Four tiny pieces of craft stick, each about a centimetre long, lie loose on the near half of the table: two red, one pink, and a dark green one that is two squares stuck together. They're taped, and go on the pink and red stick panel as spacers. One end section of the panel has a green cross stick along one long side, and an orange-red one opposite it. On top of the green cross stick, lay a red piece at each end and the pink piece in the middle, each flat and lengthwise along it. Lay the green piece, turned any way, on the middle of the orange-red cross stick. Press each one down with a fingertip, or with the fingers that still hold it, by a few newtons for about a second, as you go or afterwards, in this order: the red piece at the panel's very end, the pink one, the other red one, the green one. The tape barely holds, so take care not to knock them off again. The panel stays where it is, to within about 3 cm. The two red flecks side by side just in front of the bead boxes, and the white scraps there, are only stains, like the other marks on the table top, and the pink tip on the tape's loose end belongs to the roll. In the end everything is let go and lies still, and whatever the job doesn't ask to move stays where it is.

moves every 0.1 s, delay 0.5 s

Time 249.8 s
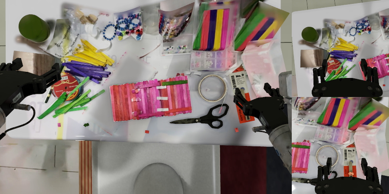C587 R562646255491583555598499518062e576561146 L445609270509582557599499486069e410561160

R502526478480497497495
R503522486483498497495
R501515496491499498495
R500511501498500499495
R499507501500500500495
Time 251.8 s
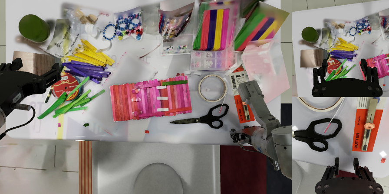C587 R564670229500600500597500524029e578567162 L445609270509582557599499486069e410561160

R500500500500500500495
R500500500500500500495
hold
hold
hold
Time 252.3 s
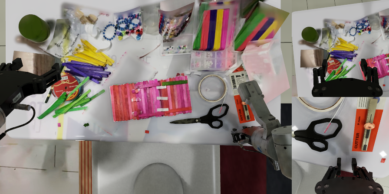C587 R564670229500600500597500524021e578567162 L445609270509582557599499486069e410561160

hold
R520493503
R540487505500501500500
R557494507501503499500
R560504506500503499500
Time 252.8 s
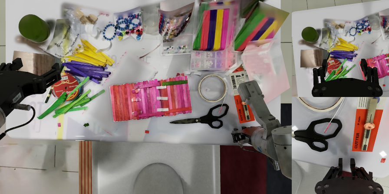C587 R564670229500600500597500524017e580566162 L445609270509582557599499486069e410561160

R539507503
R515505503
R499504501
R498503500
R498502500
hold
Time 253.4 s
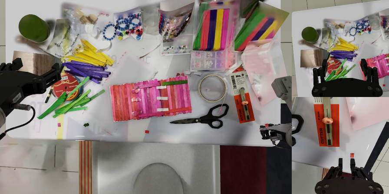C587 R587669232500600500598500521017e589563165 L445609270509582557599499486069e410561160

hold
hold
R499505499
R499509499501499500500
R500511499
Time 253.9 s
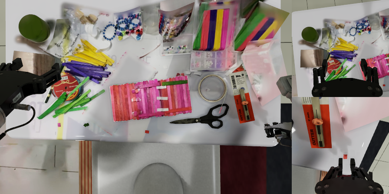C587 R587670232500600500598500521017e590563166 L445609270509582557599499486069e410561160

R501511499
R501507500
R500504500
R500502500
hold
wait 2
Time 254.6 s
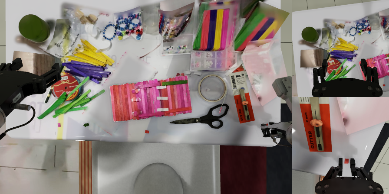C587 R586675232499600500598500522017e589564167 L445609270509582557599499486069e410561160

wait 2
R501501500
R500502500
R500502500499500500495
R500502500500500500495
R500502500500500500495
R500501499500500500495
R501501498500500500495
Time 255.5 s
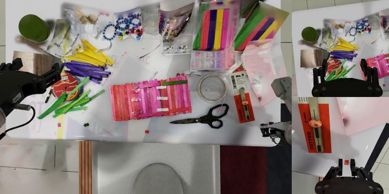C587 R587676232500600501598500522017e589564168 L445609270509582557599499486069e410561160

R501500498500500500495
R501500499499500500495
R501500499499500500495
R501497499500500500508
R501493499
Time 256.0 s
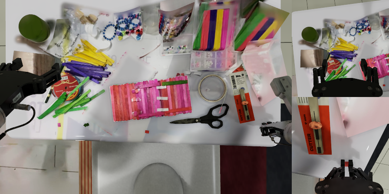C587 R586676233500600501598500522007e589564168 L445609270509582557599499486069e410561160

R497488501500494500500
R492485505501488500500
R481485511503482499500
R472487516504478498500
R463489521504476499500
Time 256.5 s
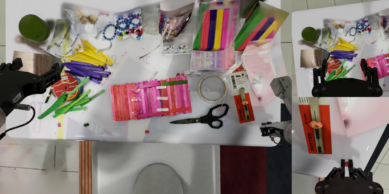C587 R586675232500600500597500523008e590564168 L445609270509582557599499486069e410561160

R461491524503476499500
R460493526502476499500
R460494527502476500500
R461496527502476500500
R462497527502476499500
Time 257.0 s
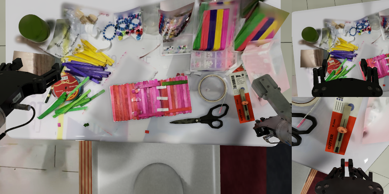C587 R575669238501600505585497553008e594562172 L445609270509582557599499486069e410561160

R460498527501476499500
R459499527500476499500
R460500527499476499500
R460501527498477499500
R463502526497477498500
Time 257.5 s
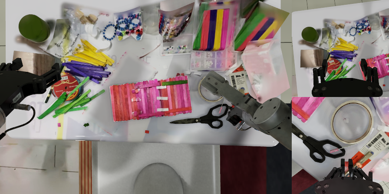C587 R554667249499600508554494584008e593562188 L445609270509582557599499486069e410561160

R465503525496476498500
R473505520497479498500
R480506516498483498500
R491509507499491499500
R498510503
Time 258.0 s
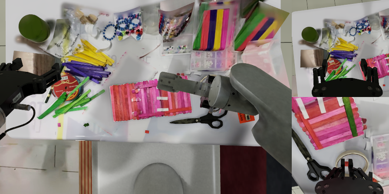C587 R533668260498600503513497599008e581561208 L445609270509582557599499486069e410561160

R502509499
R499506498
R499503499
hold
hold
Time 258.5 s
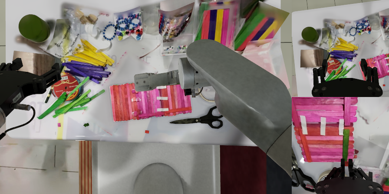C587 R525672267500600500489500599008e568559219 L445609270509582557599499486069e410561160

hold
R498501498
R497502496
R498501497
hold
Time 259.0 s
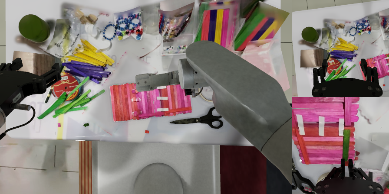C587 R525674266500600500489500599008e566559219 L445609270509582557599499486069e410561160

hold
hold
R500500500500500500514
R500500500499500500509
R500500500499500500505
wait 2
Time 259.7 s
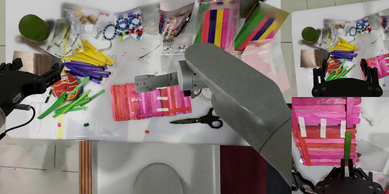C587 R524674266500600500489500599008e565560219 L445609270509582557599499486069e410561160

hold
hold
hold
hold
hold
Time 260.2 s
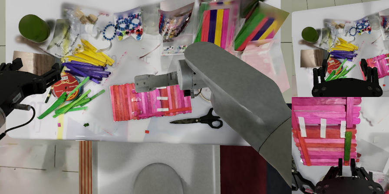C587 R524674266500600499489501599017e566559219 L445609270509582557599499486069e410561160

R500497500 L497509494497499500495
R500493500 L493518488493497500495
R507487498501502500500 L487532479489495501495
R514482496 L485539474488495501495e493495497
R529482490500504500500 L483546469486495500495e487492498
R540482487500505499500 L480549467486495502495
R550484482500505499500 L481550466486494502495
R552485480500505500500 L483550465486495500495e492495502
R556487479500505500500 L483550466486495500495e488495507
R556488479500505500500 L478550468487495502495
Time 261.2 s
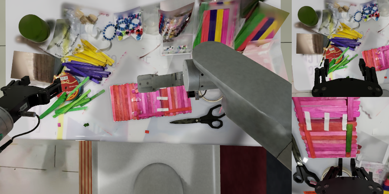C587 R529667264499600500492500600017e577558216 L440625260505591542600497494061e410560159

R556489479500505499500 L483546472487495502495
R556490479500505499500 L485543474486495501495
R552491480500505500500 L491536482489495500495e500505520
R550493481500505499500 L493529488491496500495e498504522
R541495485500505499500 L493519496495499502495
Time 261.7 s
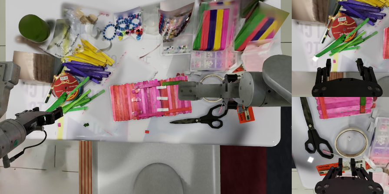C587 R555659256499600500502500600017e600552206 L431650242502598519600497504053e408559160

R533496487500504499500 L498511501499500501495
R517497493 L502506501500500499495
R505499497 L501504500500500500495e493497508
L500502501500500500495e493497507
L497500501500501501495
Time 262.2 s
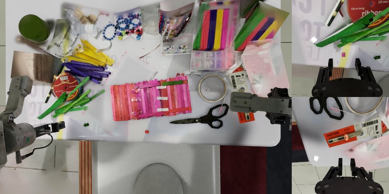C587 R581655248500600500511501599017e615543195 L426667233500600500599500512045e408561167

L499500501500500500495
L500500501500500500495
L500500501500500500495
L500500501500500500495
L500500500500500500495
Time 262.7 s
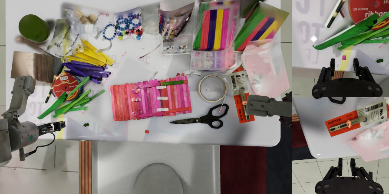C587 R585654246500600500513500599017e618541193 L426669233500600500599500512037e407561169

L500500500500500500495
L500500500500500500495
L500500500500500500495
L500500500500500500495
L500500500500500500495
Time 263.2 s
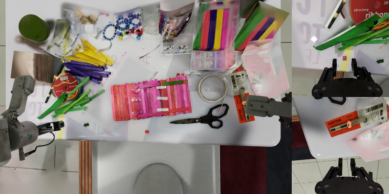C587 R585654246500600500512500599017e618541192 L426669233500600500599500512029e407561170

L500500500500500500495
L500500500500500500495
L500500500500500500495
hold
hold
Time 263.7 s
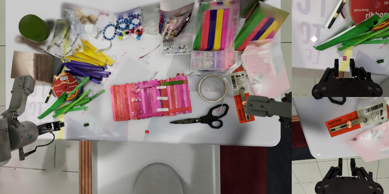C587 R585654246500600500512500599017e618541192 L426669233500600500599500512021e407561170

hold
hold
L501504499
L501508499
L503509498
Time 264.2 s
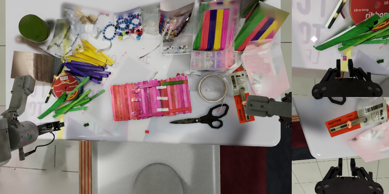C587 R585654246500600500512500599017e618541192 L426669233500600500599500512015e407561170

L503509499500501499500
L502509499e497499508
L500509500e497499509
L498506501
L499503501
L500502501
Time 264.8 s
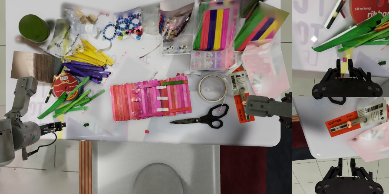C587 R585654246500600500512500599017e618541192 L427673232501600500599499511015e407561171

hold
hold
hold
hold
hold
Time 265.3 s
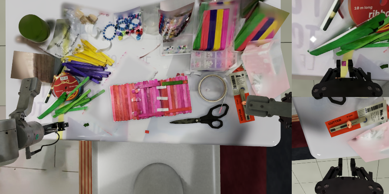C587 R585654246500600500512500599017e618541192 L427676232501600500599499511015e407561173

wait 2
L500502500500500500495
L500502500500500500495
L499502500500500500495
L498501499500500501495
L497501499500499501495
L497501499500500501495
L497501499500500501495
L497501499500500501495
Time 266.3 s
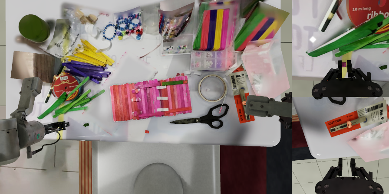C587 R585654246500600500512500599017e618541192 L428676233502600500599498511008e407561173

L497497499500500501508
L497494499
L505488501501505499500
L511484503502511498500
L526485508504518497500
L537488511505521497500
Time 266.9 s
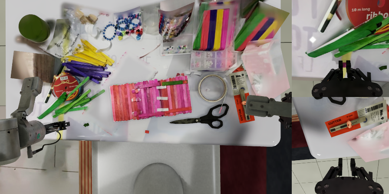C587 R585654246500600500512500599017e618541192 L428676233501600501599499511007e407561173

L547489516506522496500
L550491518506523496500e501500526
L553492519506523496500e505502530
L552493521506523496500
L553495520506522496500
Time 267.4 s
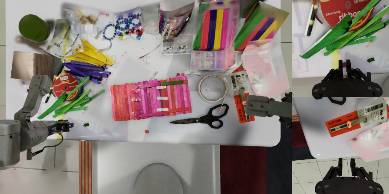C587 R585654246500600500512500599017e618541192 L438670236505600505599495488007e404560176

L552496520506522497500
L552497520506522496500
L552497521507522496500
L551499520507522497500
L553499520506523496500
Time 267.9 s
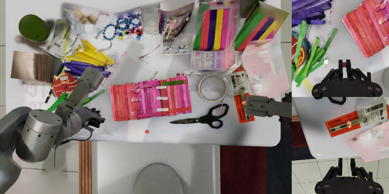C587 R585654246500600500512500599017e618541192 L464667245516598511585492448007e408561189

L552500521506523496500
L551500522507522497500
L549502519506522497500
L546503517506522497500
L535505515506519497500
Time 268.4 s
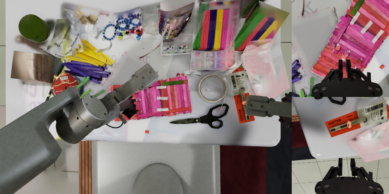C587 R585654246500600500512500599017e618541192 L491667254528595512556494417007e420561206

L527506511505516498500
L512510506502508500500
L504511503
L499509501
L500506498
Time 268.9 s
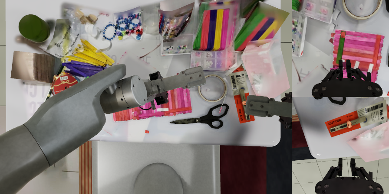C587 R585654246500600500512500599017e618541192 L515669263539591509519502402007e437559219

L500503497
L500502497
L500502498
L499502498
L499501497
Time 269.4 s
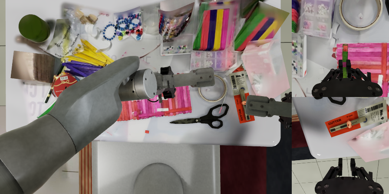C587 R585654246500600500512500599017e618541192 L518673265540591508512504401007e447559222

L500501497
L500501498
L499501498
L499501498
L499501498
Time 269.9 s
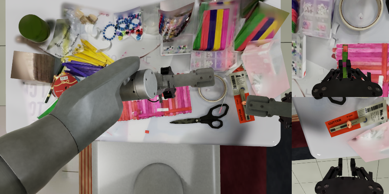C587 R585654246500600500512500599017e618541192 L518673265540591508512504401007e447559221

L499501498
L499501498
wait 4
L500500500500500500514
L500500500500500500509
hold
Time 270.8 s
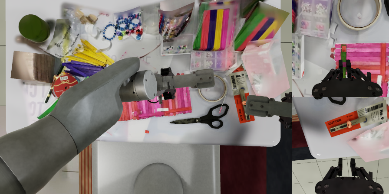C587 R585654246500600500512500599017e618541192 L518673264540591508512504401007e447559221

hold
hold
hold
hold
hold
hold
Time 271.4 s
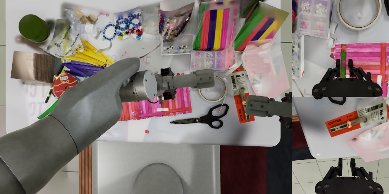C587 R585654246500600500512500599017e618541192 L518673264540591508512504401017e446559221

hold
L500497500
L500493500
L491488498500498502500
L483484496499497504500
L467484489498495505500
L455486484498494507500
L443491477497493508500
L441493474496493508500
L438496473496493508500
